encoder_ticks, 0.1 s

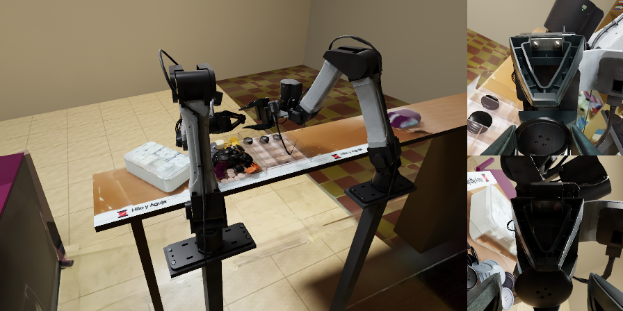R joints 21 119 52 64 -72 -62, 343 25 153, -4 100 -1, 50 3 87, 58. L joints -11 114 44 69 76 -28, 346 44 154, 6 -100 -1, -87 -5 49, 35. Camera -449 403 578, 77 -33 -55, -39 -92 0
2283,3399,2642,2779,1230,1342,58,1928,3350,2550,2831,2916,1726,35

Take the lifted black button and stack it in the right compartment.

2283,3399,2642,2779,1231,1342,58,1928,3350,2550,2831,2916,1726,25
